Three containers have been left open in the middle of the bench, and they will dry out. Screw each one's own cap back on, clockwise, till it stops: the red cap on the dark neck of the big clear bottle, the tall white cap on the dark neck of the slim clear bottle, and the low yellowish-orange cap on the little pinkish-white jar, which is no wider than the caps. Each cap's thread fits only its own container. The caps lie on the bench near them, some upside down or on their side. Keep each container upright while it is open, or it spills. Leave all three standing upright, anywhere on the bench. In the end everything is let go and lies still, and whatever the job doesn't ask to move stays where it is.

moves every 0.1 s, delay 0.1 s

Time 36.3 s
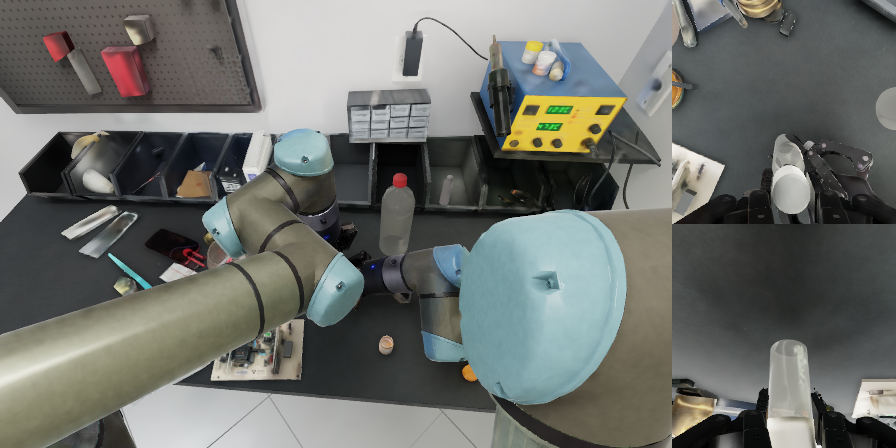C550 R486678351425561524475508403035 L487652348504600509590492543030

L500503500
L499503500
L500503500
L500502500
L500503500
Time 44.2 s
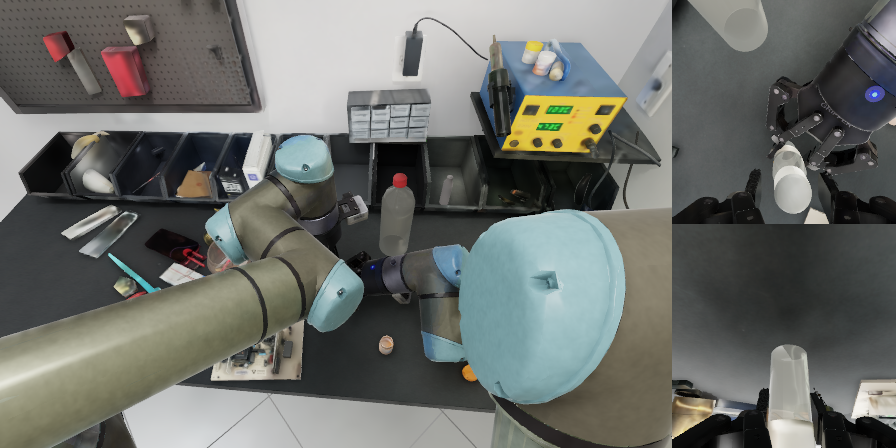C550 R486678350425562524475507403039 L488654349505599510538507408050

R517484495501500500521 L498469496499489493500
R526478491496503498508 L499460491494472485500
R527478490492506496500 L501465488491460478500
R528481485484512492486 L504478482485451474500
R527486481479515489486 L505488477483453475500
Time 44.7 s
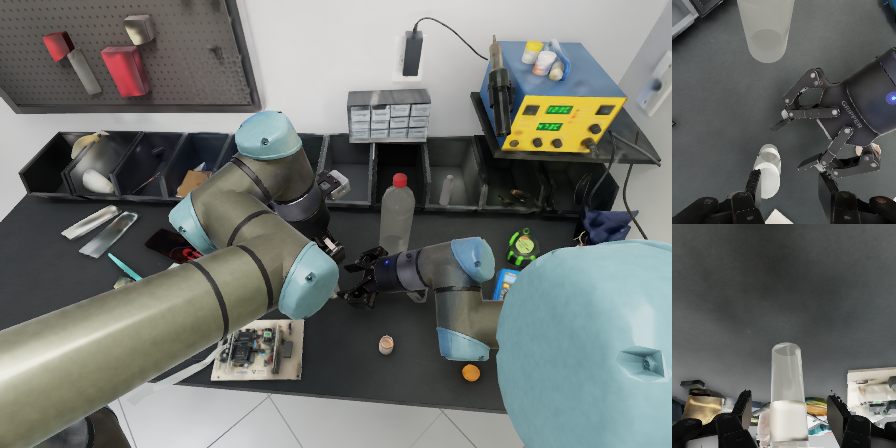C550 R494671347428566523471502404063 L488642345522597507569489428050

R523493475476520487488 L507499474478454476500
R519498473477521486500 L507503475476455476500
R515503472478523485500 L506508476472457477500
R514504472479523484500 L505509477469459477500
R513504473481525484500 L504511478465461478500
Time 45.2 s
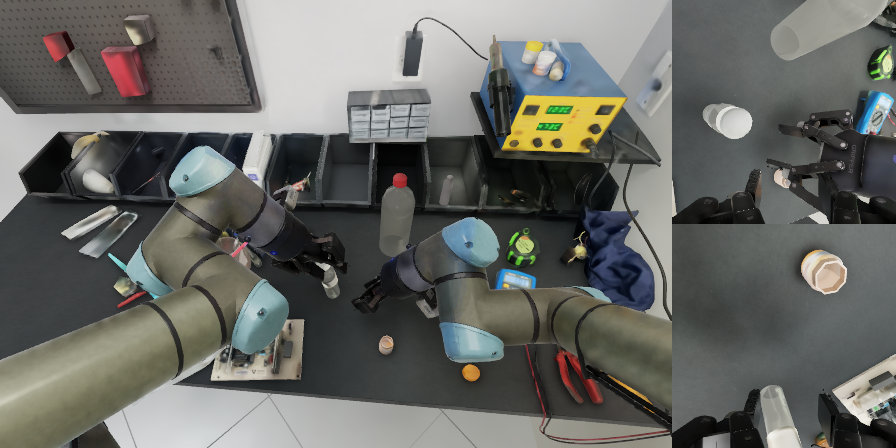C550 R504670336452586516441481422050 L492641334555583502583445500050

R513503473483526483500 L504512477463463478500
R514502472485527483500 L503512477459466479500
R515501471486526482500 L502511476457468480500
R517497471488526483500 L498511476455472481500
R518494472490525483500 L496511475455475482500
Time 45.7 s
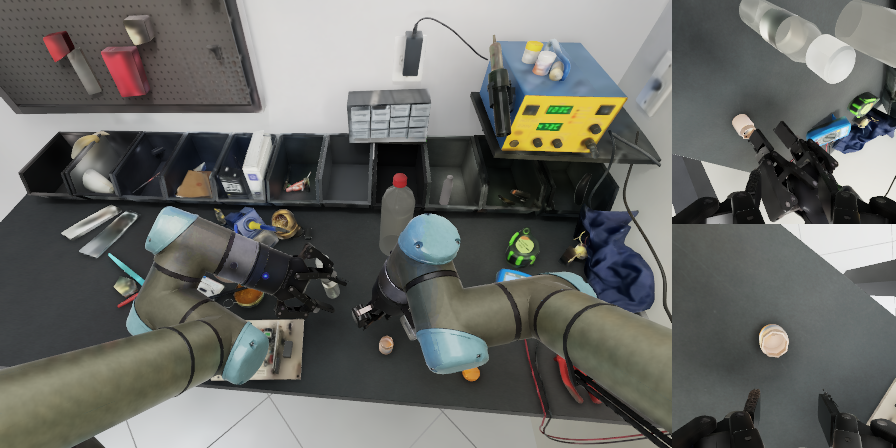C550 R511671324482598506410486458050 L494646324581558497541446574050

R516497479494519486500 L489510477457480483500
R512503485496514489500 L485510478457483485500
R506504494498507495500 L489508485469490489500
R502502497499503498500 L498507491479494493500
L502503497492498497500
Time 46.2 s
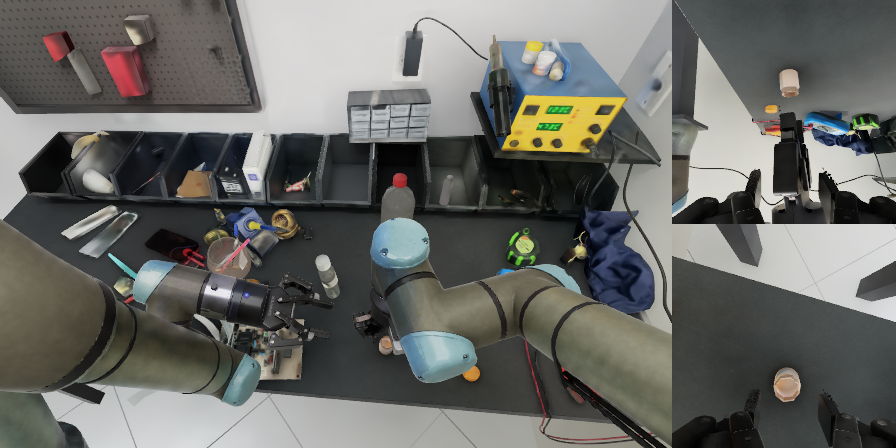C550 R517671316500600500402500482050 L490649315594533493509495599050

L501502499496499499500
hold
hold
hold
R500516500
R500531500
